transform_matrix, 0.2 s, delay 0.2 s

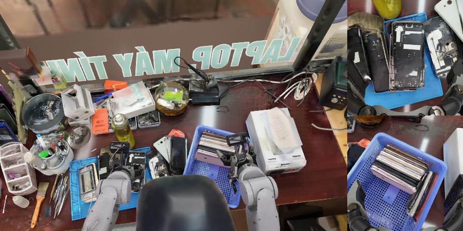R 459 -237 208, 82 13 -56, 16 -99 1, 121. L 441 160 129, 63 -10 -77, -9 -99 6, 121. Camera 33 13 1332, 45 -3 -89, -5 -100 0
right matrix: 0.550 0.162 0.820 0.459 0.096 -0.987 0.131 -0.237 0.830 0.007 -0.558 0.208; gripper: 0.121
left matrix: 0.773 -0.087 0.629 0.441 -0.031 -0.995 -0.099 0.160 0.634 0.058 -0.771 0.129; gripper: 0.121

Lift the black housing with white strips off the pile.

left matrix: 0.836 -0.062 0.546 0.418 -0.052 -0.998 -0.035 0.149 0.547 0.001 -0.837 0.083
